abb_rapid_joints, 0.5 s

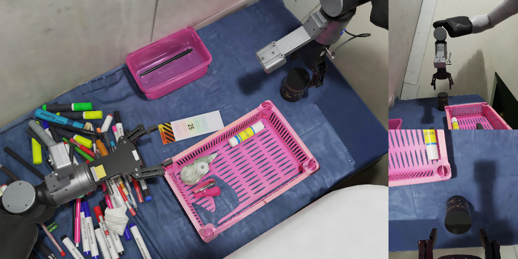R joints 43 74 -62 -95 -4 26 72, 363 -393 117, 1 0 -100, 99 -14 0, 70. L joints -51 34 98 -61 -72 -41 -62, 363 -18 171, -13 -99 0, -99 13 0, 70. Camera 124 51 900, 30 -19 -94, -54 -84 0
T_ROB_R: MoveAbsJ [42.8,73.6,-61.6,-94.5,-4.4,26.3,71.5], vmax, fine, tool0;
T_ROB_R: g_MoveTo 69.9;
T_ROB_L: MoveAbsJ [-50.6,33.7,97.7,-61.1,-71.8,-41.1,-62.5], vmax, fine, tool0;
T_ROB_L: g_MoveTo 69.7;

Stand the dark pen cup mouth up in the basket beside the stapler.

T_ROB_R: MoveAbsJ [41.2,71.7,-62.8,-92.0,-4.6,25.6,68.5], vmax, fine, tool0;
T_ROB_R: g_MoveTo 70.0;
T_ROB_L: MoveAbsJ [-50.4,33.7,97.6,-61.0,-71.7,-41.1,-62.6], vmax, fine, tool0;
T_ROB_L: g_MoveTo 70.1;
